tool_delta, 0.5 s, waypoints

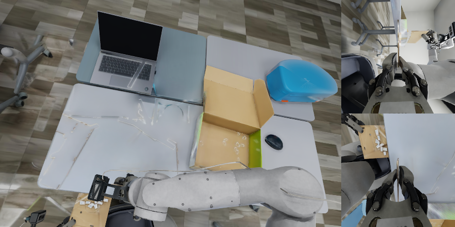R -45 718 -1, -42 91 9, 19 -1 98, 3. L -216 859 -127, 77 0 64, 1 -100 0, 3. Camera 852, 17 91 37, 98 -19 0

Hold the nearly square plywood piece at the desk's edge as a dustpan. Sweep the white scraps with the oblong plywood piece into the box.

R493503496501500500497 L500500500500500500497
